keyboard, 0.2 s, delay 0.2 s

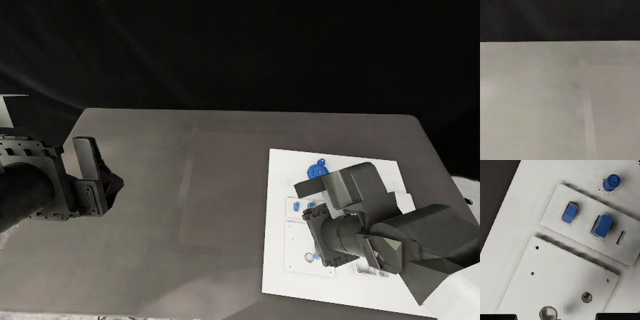R 171 456 56, -8 96 25, 95 0 31, 13. L -233 297 135, 4 62 78, 100 -1 -4, 74. Camera 533, 0 85 52, 100 0 0

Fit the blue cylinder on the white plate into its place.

R> a2 f5 s1 x13
